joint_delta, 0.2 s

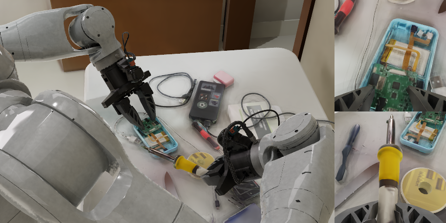R joints -75 -26 62 -94 21 1 74, 342 -221 57, -4 69 -72, 100 5 -2, 17. L joints 49 -60 -38 -80 -1 21 -69, 419 3 24, -6 -64 -77, -100 9 0, 32. Camera -205 -501 827, 59 42 -69, 58 -82 0

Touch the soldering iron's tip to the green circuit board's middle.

R599501466422436634532483 L500500500500500500500499
